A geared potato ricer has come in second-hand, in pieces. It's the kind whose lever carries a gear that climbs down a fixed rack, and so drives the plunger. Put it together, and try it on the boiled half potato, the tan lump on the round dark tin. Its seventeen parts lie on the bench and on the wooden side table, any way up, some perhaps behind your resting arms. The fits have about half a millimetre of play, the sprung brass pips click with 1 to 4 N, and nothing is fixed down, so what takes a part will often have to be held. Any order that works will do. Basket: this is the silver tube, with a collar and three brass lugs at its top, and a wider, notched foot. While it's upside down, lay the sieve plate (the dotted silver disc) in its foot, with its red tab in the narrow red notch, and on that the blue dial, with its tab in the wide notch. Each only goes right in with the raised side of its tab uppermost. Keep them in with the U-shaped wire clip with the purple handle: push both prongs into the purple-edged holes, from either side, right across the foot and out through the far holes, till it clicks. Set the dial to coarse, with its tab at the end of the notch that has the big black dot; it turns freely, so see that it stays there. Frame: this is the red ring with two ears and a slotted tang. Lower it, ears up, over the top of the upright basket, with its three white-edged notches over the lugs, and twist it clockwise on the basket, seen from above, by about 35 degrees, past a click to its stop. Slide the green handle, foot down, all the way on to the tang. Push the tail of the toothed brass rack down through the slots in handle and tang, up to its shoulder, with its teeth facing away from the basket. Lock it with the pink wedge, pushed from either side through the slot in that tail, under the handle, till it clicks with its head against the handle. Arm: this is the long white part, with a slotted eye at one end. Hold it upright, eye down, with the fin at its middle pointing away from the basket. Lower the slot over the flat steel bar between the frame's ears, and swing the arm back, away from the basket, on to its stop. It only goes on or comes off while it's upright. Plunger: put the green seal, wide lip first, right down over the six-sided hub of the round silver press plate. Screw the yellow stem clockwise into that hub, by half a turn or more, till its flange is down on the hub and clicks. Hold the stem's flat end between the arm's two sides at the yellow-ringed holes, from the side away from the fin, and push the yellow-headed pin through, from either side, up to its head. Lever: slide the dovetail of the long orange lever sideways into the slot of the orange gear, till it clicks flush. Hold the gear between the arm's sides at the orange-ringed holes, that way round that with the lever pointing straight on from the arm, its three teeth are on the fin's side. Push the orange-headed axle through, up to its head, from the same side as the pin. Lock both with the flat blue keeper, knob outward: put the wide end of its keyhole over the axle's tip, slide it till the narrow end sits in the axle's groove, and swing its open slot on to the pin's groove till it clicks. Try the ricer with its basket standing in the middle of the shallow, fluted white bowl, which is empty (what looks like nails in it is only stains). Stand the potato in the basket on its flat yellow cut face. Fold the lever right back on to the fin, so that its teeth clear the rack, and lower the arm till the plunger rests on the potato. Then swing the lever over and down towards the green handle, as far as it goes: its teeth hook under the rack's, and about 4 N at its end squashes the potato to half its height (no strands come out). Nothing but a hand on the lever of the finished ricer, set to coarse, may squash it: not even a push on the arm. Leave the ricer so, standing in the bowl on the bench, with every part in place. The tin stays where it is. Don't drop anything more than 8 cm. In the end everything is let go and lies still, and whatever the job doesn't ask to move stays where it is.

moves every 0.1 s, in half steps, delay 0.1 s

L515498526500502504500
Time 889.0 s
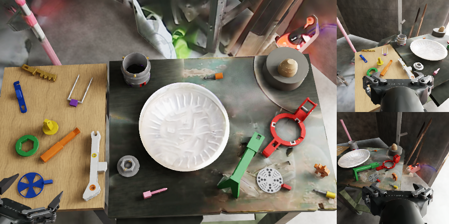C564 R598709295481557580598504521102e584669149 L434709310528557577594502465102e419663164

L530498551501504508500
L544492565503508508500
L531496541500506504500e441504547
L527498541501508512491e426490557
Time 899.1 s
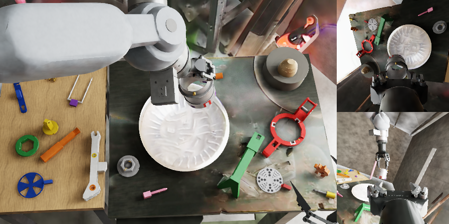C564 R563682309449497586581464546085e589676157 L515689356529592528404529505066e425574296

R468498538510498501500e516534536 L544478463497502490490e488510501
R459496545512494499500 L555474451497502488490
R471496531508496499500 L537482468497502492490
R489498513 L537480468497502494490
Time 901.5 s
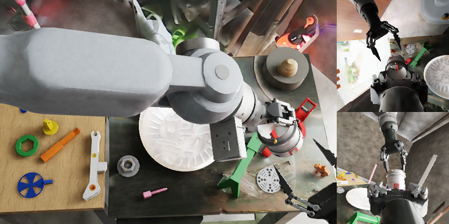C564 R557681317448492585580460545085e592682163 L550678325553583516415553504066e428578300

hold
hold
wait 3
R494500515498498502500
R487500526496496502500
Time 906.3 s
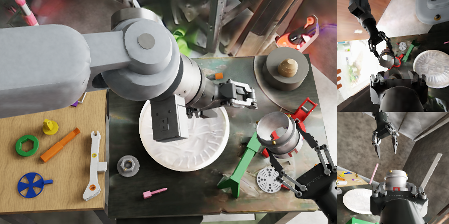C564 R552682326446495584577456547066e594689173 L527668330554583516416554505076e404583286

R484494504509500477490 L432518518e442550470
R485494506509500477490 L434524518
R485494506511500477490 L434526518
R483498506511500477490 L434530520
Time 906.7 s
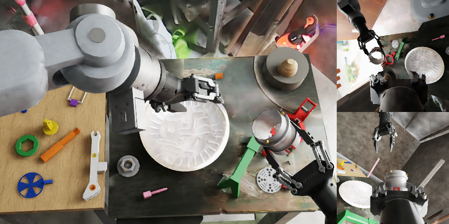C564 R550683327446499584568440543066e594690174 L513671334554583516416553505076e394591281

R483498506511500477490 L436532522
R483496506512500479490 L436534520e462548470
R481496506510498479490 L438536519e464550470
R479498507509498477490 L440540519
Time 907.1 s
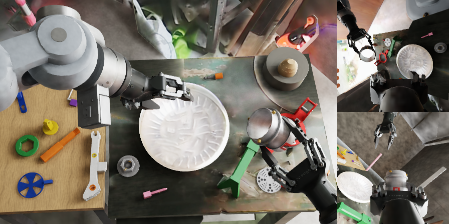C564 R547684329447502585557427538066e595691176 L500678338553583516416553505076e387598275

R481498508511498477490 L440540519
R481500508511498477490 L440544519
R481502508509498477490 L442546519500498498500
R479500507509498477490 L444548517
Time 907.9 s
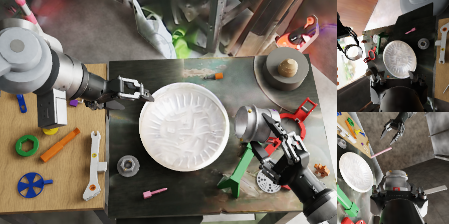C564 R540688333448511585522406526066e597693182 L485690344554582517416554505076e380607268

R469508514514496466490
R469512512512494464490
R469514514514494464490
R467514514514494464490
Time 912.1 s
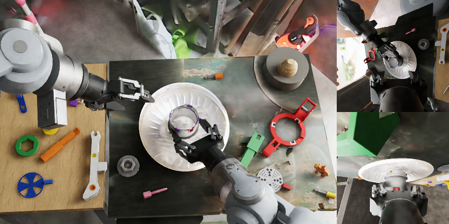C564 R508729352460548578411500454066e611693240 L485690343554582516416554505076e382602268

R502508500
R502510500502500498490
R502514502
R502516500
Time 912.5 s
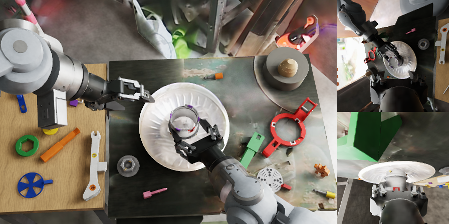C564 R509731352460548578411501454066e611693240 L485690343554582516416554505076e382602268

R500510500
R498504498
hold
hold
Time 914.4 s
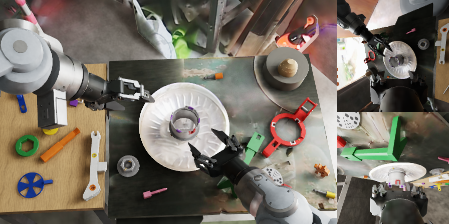C564 R521723339454554571417501444054e628682234 L485690343554582516416554505076e382602268

R547474485499490494500e556436500
R548484482499490494485
R550494466494486497485
R573490469495486493490
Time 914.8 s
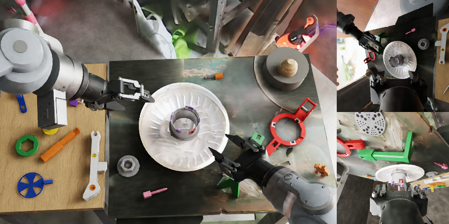C564 R531719334449557564423502437040e639668231 L485690343554582516416554505076e382602268

R550490482499492494500
R550496482500492496490
R555500471496488496490
R575504469495488493492
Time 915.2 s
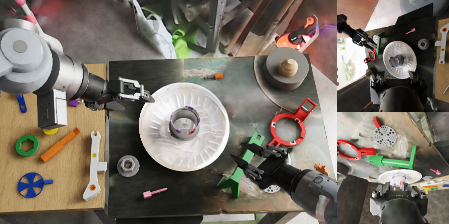C564 R541718328445560559428503430030e647655225 L485690343554582516416554505076e382602268

R552502482498492496500
R552508484498492496500
R560514475498488496500
R575520471497488492500
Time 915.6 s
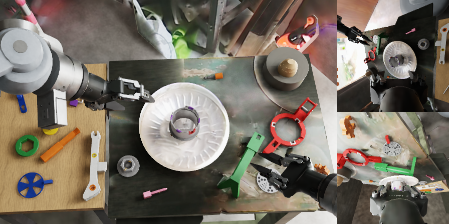C564 R551719323442562553435503424028e651643220 L485690343554582516416554505076e382602268

R554518480497492494500
R550522478496490496500
R555530471494486497500
R569536474495488493500
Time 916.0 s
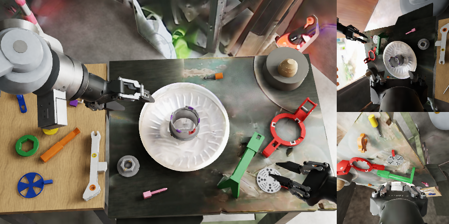C564 R561723318438564546442503418028e653635216 L485690343554582516416554505076e382602268

R552526482497492494500
R538526483496492496500
R532528484496490498500
R533528488498492498500
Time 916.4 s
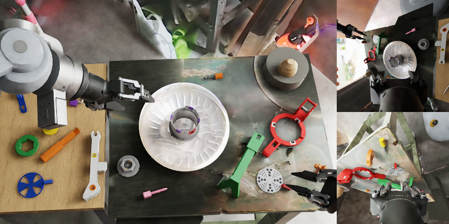C564 R569727314437566540449502414028e654632215 L485690343554582516416554505076e382602268

R527524491498494498500
R521520490496494498500
R515516492498494498500
R514512496
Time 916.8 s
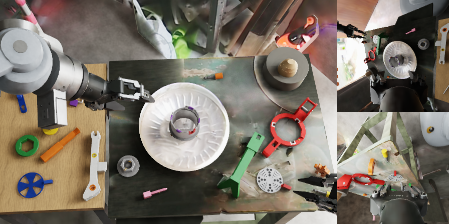C564 R573731312436568536453502412028e654632215 L485690343554582516416554505076e382602268

R512510497498498498500
R511510495498496498500
R510510497
R510510497500498500500
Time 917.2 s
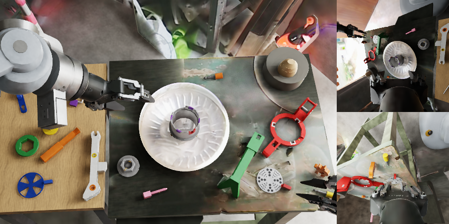C564 R575733312435568534455501411028e654632215 L485690343554582516416554505076e382602268

R506508497
R506506497
hold
hold
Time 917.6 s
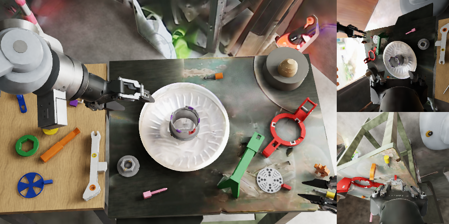C564 R576733311435568533455501411028e654634216 L485690343554582516416554505076e382602268

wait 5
R491512507500498498500
R481522512
R479518512500500498500
R485516512
R487512512
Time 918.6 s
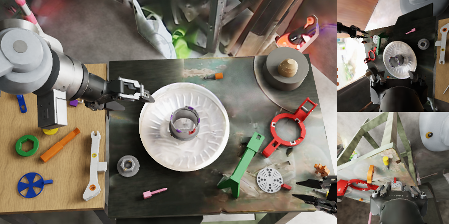C564 R573737313436570533456502410028e653638217 L485690343554582516416554505076e382602268

R487512510
R493508507
R495506507
R495508507
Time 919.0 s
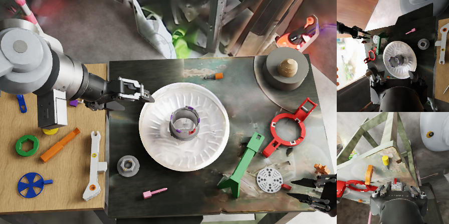C564 R571739314436569533456502410028e652640219 L485690343554582516416554505076e382602268

R493508507
R493506507
R495506507
R495506507
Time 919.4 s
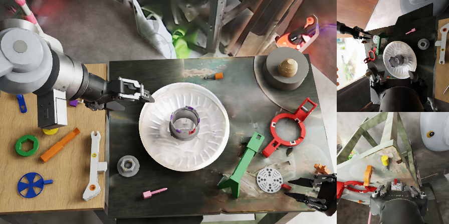C564 R570741314436569533456502410028e652642219 L485690343554582516416554505076e382602268

R496504504
R498500504
R500498504500500498472
R500498504500500498472
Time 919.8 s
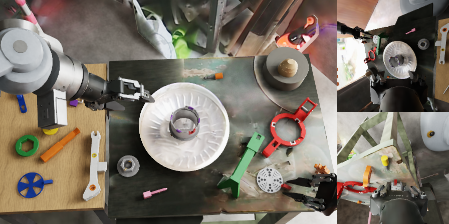C564 R570741315436570533456502410018e652643220 L485690343554582516416554505076e382602268

R498498502502500500482
R496498500502500502494
R496498500500500502494
R498500500500500500494
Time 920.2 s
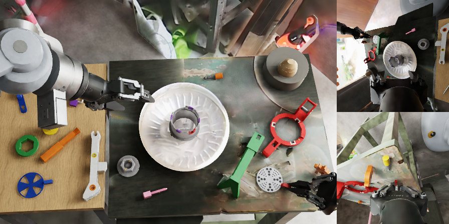C564 R570741315436570533456502410008e652642219 L485690343554582516416554505076e382602268

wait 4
R498474500
R500450500
R491426509500512498494
R480416516500526496493
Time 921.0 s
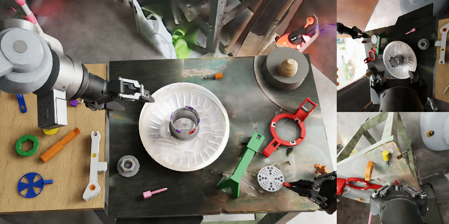C564 R570734316439571535452502412008e653639218 L485690343554582516416554505076e382602268

R450412520502532498494
R434416524502534500494
R413420528502532502494
R402422538502530502494
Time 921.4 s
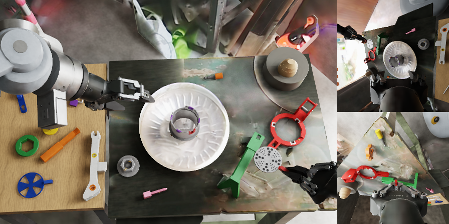C564 R561720321452573549430503428008e652640219 L485690343554582516416554505076e382602268

R403436535502520504494
R417450532505514505494
R431462532504514504494
R450472520502508502494
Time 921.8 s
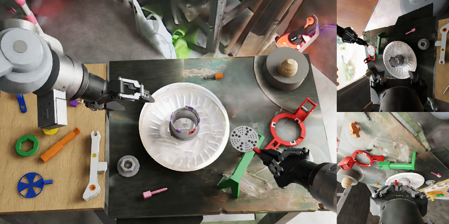C564 R545711328459572557421503439008e647655229 L485690343554582517416554505076e382602268

R446478522502508504494e472534558
R443484531502512502494e467534576
R427484531502510502494
R450488520502506502494
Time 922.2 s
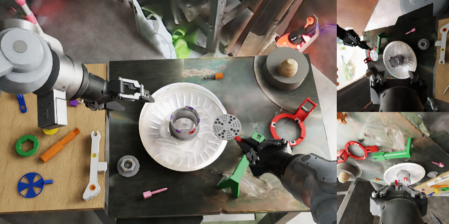C564 R534707333463570561416503446008e639664242 L485690343554582517416554505076e382602268

R450500520500506502494
R445510529500510500494e456520572
R427510531500508502494e445520583
R454506521
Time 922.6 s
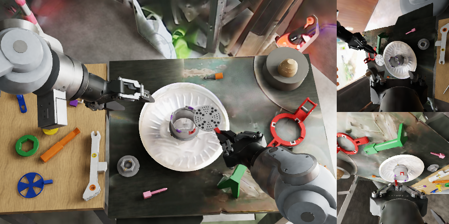C564 R523708338466570563413503451008e631671253 L485690343554582517416554505076e382602268

R466522516500504502494
R472532517e482494536
R469538512e485484542
R480526514502502498494
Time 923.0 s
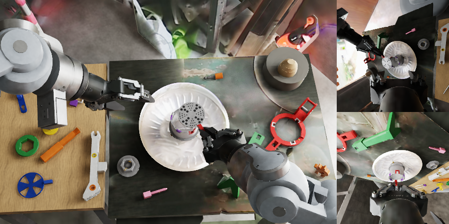C564 R517713340466569564412502452008e625672261 L485690343554582517416554505076e382602268

R483520512
R491520505e497480527
R498522502e507470525
R504518504
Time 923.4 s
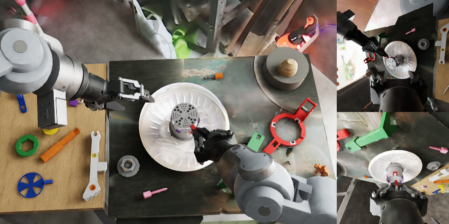C564 R514716342467569565412502453008e624670265 L485690343554582517416554505076e382602268

R502516502
R502512504
R500514502e504482514
R500514502e504480516
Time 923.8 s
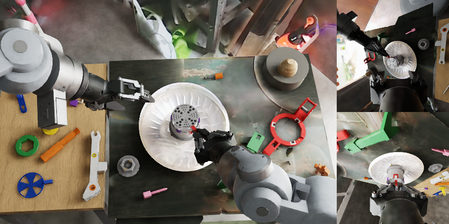C564 R514719342467569565412502453008e624668267 L485690343554582517416554505076e382602268

R502510502
R504504502
hold
hold
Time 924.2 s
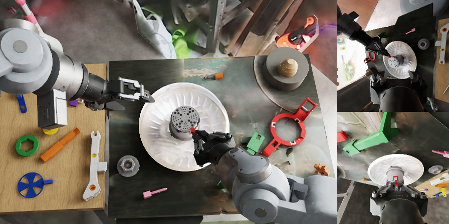C564 R514720342468569565412503453008e625666268 L485690343554582517416554505076e382602268

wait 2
R500502502
R500506502
R500508502
R500510500502500502494
R498510500
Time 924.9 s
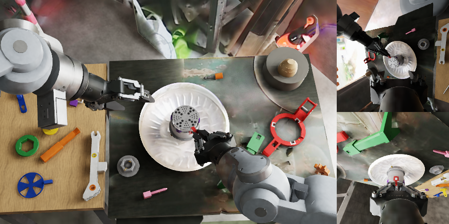C564 R514721343467568566412502453008e625666268 L485690343554582517416554505076e382602268

R502516498e499490508
R500514500e499488512
R502512500
R502512500
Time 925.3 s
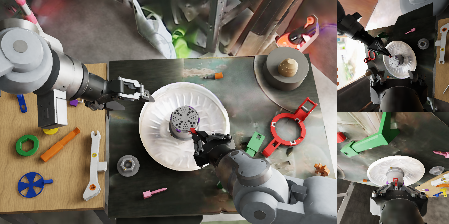C564 R514723343467568566412502453008e625665269 L485690343554582517416554505076e382602268

R500516498
R502516498
R500514498
R500510500
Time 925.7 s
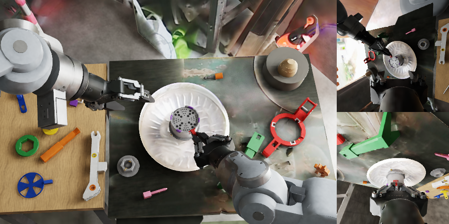C564 R515725343467568566412502453008e625665269 L485690343554582517416554505076e382602268

R500506498
hold
hold
R498502498500500500514 L483502492505512509490
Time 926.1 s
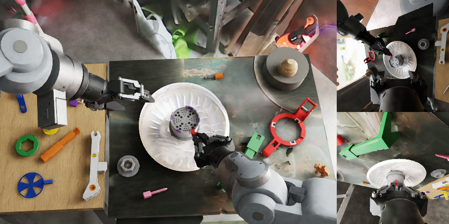C564 R515726343467568565412502453008e625665269 L485690343554582517416554505076e382602268

R498502498500500500511 L468506486510524517490
R505492489500500500509 L459508481512530519483
R510482481 L457510479512530519488
R516462468 L455512477512530517486
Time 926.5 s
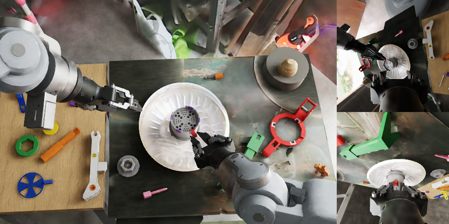C564 R515724341467568566412502453017e626664268 L476692340545588514412541526059e382599266

R518446462 L455514475512532517492
R515430472 L445522474508528519492
R508424485 L451524474506524515495e519442490
R505432495 L463520478503520512500e513462492
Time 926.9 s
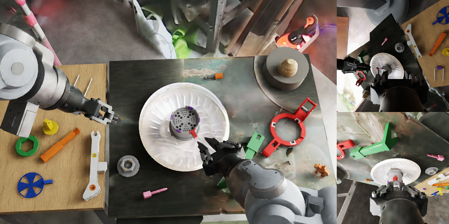C564 R519713335467569565412502453017e630661266 L467696336538592512416528546049e384589263

R506432497 L463520480503520512489
R507428495e508464517 L459524479506524513490
R506430497e508460519 L463522478505520511492e507480491
R502458502 L461528474503522512488e509474495
